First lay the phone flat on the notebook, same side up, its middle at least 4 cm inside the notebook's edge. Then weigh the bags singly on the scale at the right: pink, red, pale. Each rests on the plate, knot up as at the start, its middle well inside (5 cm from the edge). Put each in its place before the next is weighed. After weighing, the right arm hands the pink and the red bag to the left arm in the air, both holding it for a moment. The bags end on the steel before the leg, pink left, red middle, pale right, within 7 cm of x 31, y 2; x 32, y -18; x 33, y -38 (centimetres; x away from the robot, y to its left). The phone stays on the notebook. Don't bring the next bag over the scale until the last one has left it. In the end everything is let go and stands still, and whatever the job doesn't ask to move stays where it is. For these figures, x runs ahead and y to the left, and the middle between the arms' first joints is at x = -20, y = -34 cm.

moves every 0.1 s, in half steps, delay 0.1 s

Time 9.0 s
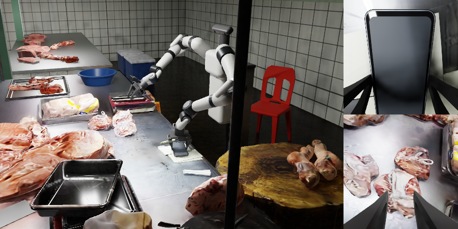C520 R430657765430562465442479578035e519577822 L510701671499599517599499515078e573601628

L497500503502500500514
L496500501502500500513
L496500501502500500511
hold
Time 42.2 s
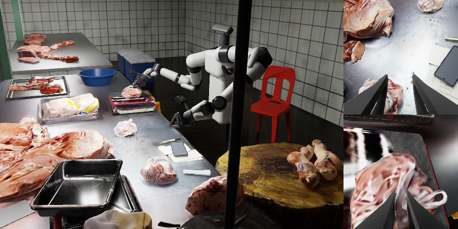C520 R426665856429567519493466594015e537644809 L500647624430556544563520575035e599568629

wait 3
R499486496
R501472496
R506444482498496500490
R506414468500492502490
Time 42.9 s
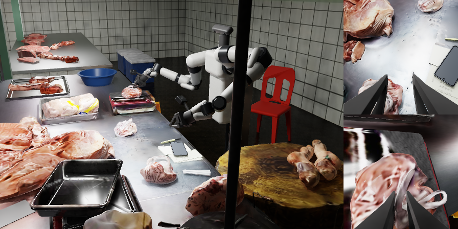C520 R427665855430569519493467594015e538643810 L500647624430556544563520575035e599568629

R504414427503474505490
R502422392506458509490
R510450368506450507490
R518472366503450505490
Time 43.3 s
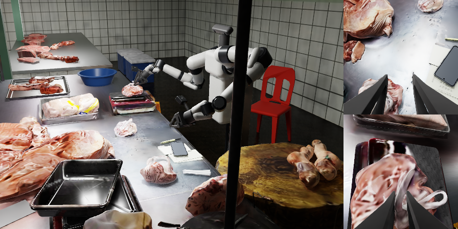C520 R430656837428569503474469591015e544643812 L500647624430556544563520575035e599568629

R519472370503450505490
R515466371504452507490
R514464367506450509490
R513468363504450507490
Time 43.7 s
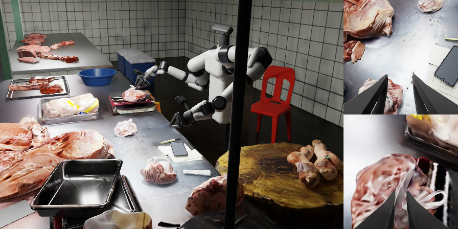C520 R434656810431569478445470578015e551645813 L500647624430556544563520575035e599568629

R517474362503448505490
R517474362504448507490
R518472364504450507490
R517474362504450507490
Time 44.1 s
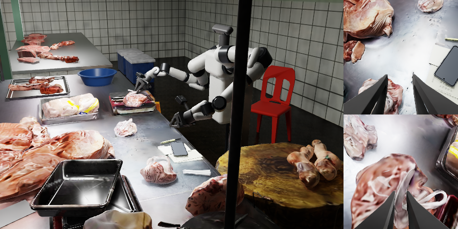C520 R439656778444569453419470551015e551643815 L500647624430556544563520575035e599568629

R515472362502448508490 L490500511500506502500
R515470360502448510490 L483498521501512504500
R515470362502450510490e434458523 L458496547501526506500
R515470362502450510490e420448520 L437490563500536508500
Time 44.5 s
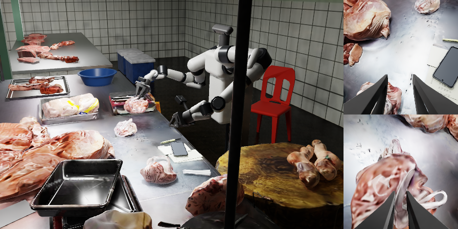C520 R444657754462569438407471524015e544640817 L499647627432555548567520571035e598570629

R510470366501450512490 L418488586500546510500
R505470371501452512490 L411492598501552512500
R501466372501454514490 L402488605503556514500
R499462370499454515490 L403486607503556512500
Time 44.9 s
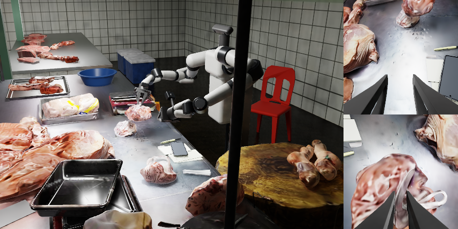C520 R451659726488569428404473490015e527631817 L484645643448552568585525546035e588583625

R498456367496452516490 L405488608503554512500
R502456359495450514490e414490412 L403488608503554514500
R502458368495456512490e425494407 L420502602505542511500
R501454380492462510490 L438514598504530509500
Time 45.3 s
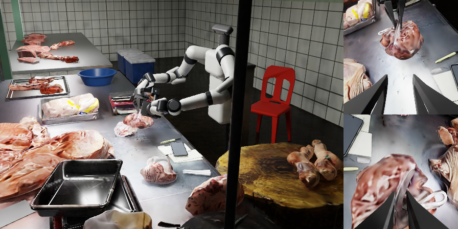C520 R454660701510569428413471460015e512628804 L466645661472549583594531513035e568601627

R494456417492474510490 L465520566501516504500
R496462441494482508490 L480518536
R493468471496492507490 L491508515
R490470486498498507490 L495504503
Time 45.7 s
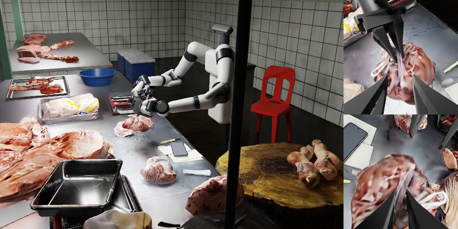C520 R455658687521568429421468447015e505629792 L460648673481547586594534503035e558608632

R492470492497498505490 L496502501
R492470492497498505490 L496504501
R492472492495498505490 L496504501
R494472493495498505490
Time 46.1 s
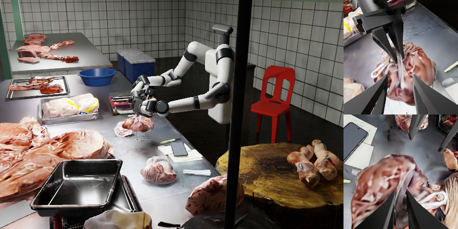C520 R455658687521568430422469446015e504628791 L460648673480547586594534503035e557609632

R494474493495500505490
R497482495
R499492496
hold
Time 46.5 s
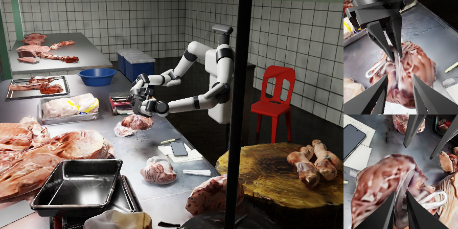C520 R455655686520567429423466446015e504628791 L460648673480547586594534503035e557609632

hold
L496506509502500500500
L492512518
L490524533
L488532542504502499500
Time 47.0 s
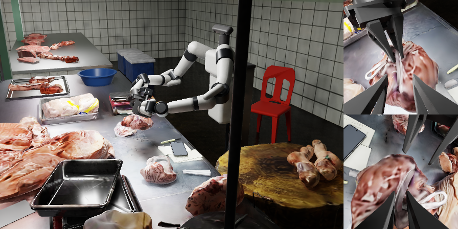C520 R455655686520567429423466446015e504628791 L458650676479547586594534504035e556610634

L492530541
L496522534
L500510516500500500465
L501504506500500500465
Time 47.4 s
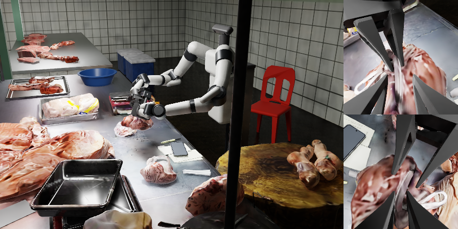C520 R455655686520567429423466446015e504628791 L456654682480546587594534504021e554613636

L502502501500502500478
L505502503500502500491
L505502503500502500491
L505502503500502500492
L504504501
L504502501
L504502501
L502502501
L503502503
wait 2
R498500500500500500521
R498500500502500500521
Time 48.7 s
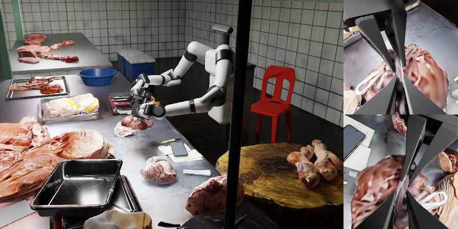C520 R455655686520567429423466446016e504628791 L456654682479545587594534505008e554614636

R499500502502500500518
R500508502 L496490501
R500508502 L494486501
R501510504 L493484504
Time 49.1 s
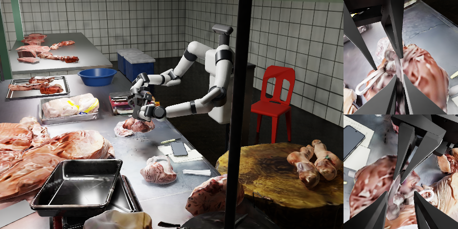C520 R454653685520567428423465446036e503628791 L457657681481547586595532504008e554614636

R501510504 L493486504
R499502513 L495486503
R497492519 L495488505
R489476548502506500500 L498492499500494502492
R481468575504512499500 L500502490500488500492
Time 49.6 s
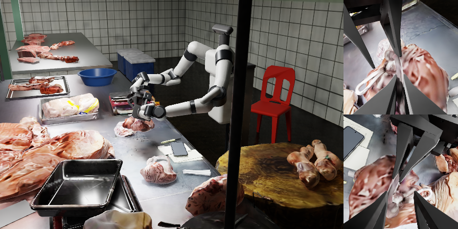C520 R453650687518566427423464448036e504627793 L457656682481546586594533504008e555614635

R478500592507532494500 L502512465500472500492
R479536596510550491500 L504522443500458500492
R486562594509558487500 L513534427498446499492
R487560590508558490500 L515540420498440499492
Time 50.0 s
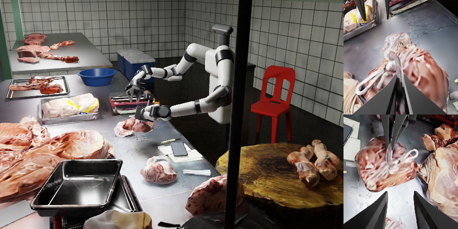C520 R446647703499567426412465469036e509624805 L458658678464545582592533522008e561612632

R484556586508558492500e543496549 L517538418496438499492
R488558583508556490500e536498538 L517534418496438499492
R484560584508556490500 L519532419496438501492
R481562583508558490500 L519532417496438501492
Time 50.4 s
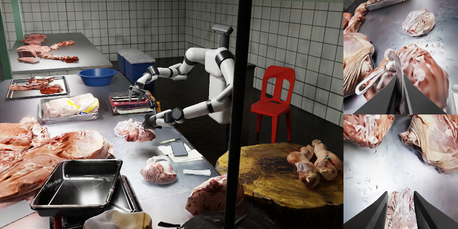C520 R440654720471570435406468508036e517625813 L461665665435547560575532557008e574608627

R488582550506544490500 L519534419496440499492
R485590522502530493500 L520534421494440500492
R490574502500514494500 L515542435494452501492
R494552500501506496500e498506490 L510550448495464503492
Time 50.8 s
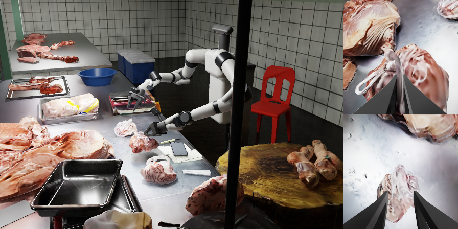C520 R436667729457573447410471533036e521632811 L465672651417548528547533582008e580607627

R503528495e494494500 L504558468496480501492
R504510499 L500556482496492501492
R505506503 L495536489
R506510500 L491518490495500505492
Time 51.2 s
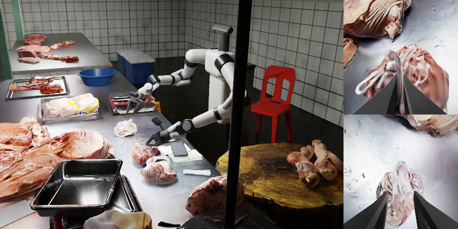C520 R435672728456573448411472535036e521633810 L467685647415550518537531588008e580614628

R506510500 L491500488495500505492
R506508500 L495496487495500503492
R505508503 L497496486494500501528
R504506501 L497496486494500501528
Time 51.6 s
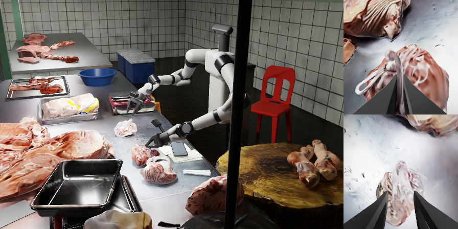C520 R435672729456573448411472535036e521633810 L466686648414548518536532588010e579616629

R502504500 L498498484494498501523
R502504500 L509514485495498497505
R504504499 L512518489
L508514492
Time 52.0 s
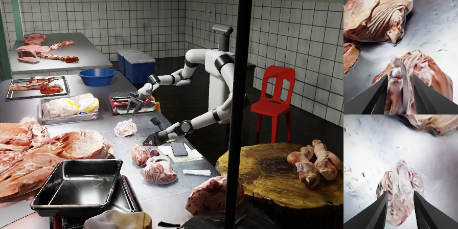C520 R435672729457573448411472535036e521632810 L464683648413546518536534587035e579615629

L504510493
L511494493
L517482494
L535450491498504500500e534454481
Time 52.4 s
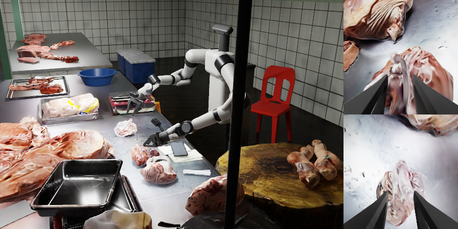C520 R435672729457573448411472535036e521632810 L466683646413547517536535587035e580614628

L548430492500510500500e546428476
L556406484500530500530
Re493488506 L561398481500548498530
Re493486506 L551396475498550499537
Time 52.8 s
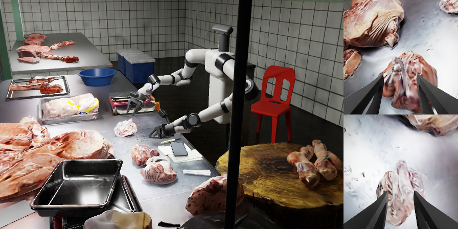C520 R436672728457573447410472534036e521632811 L475670646417547531549533581054e587601625

R495498503 L541406482498546500522
R493496504 L529440491500532500518
R496498501 L518464491500518500508
L511486495500508500500
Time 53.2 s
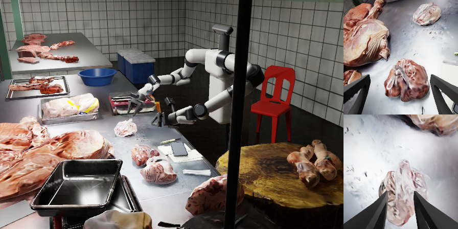C520 R436673728458574447410473534036e520631811 L482654644428547552569534564087e592586624

L504492499
L500496498
hold
hold
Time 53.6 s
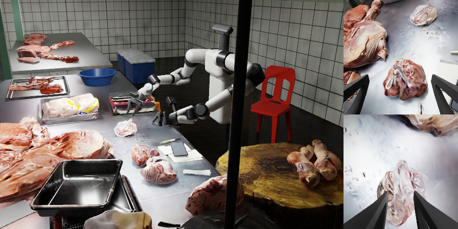C520 R436672729457573448410472534036e520631811 L483653643430547554570534563088e592585624

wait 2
R499508496
R498516490500502500500
R494530485500506500500
R489534480498506500500
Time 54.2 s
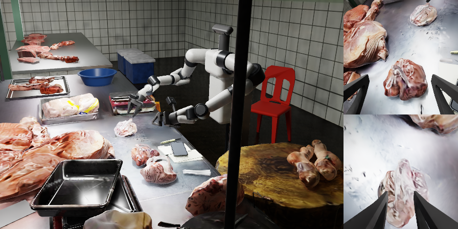C520 R436675728457574448410473535036e520632810 L483653643430547554570534562088e592585624

R489536482
R488530484
R489524488
R491518490
